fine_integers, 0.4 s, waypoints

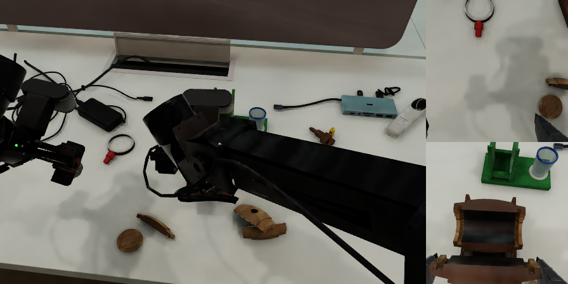R 391 0 122, 72 2 -70, 4 -100 1, 80. L 321 242 151, 45 -12 -88, -25 -97 1, 87. Camera -37 -53 611, 68 7 -73, 11 -99 0
39112,50,12168,-28875,-689,-12180,7984,32139,24171,15125,29628,-3671,7343,8665

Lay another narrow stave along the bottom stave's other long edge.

39418,-47,12628,-28741,-548,-12590,6748,32156,24188,15134,29642,-3678,7335,8780
